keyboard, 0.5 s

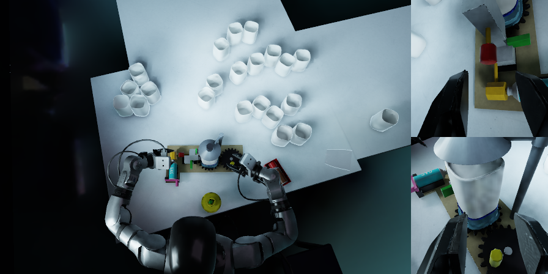R 103 1009 252, -78 39 48, 53 2 85, 41. L -144 1020 271, 70 64 33, 1 45 -89, 42. Camera 1150, 0 94 33, 100 0 0

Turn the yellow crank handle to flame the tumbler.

R> d20 f42 s10 k2 e12 l3 x1 L> x1
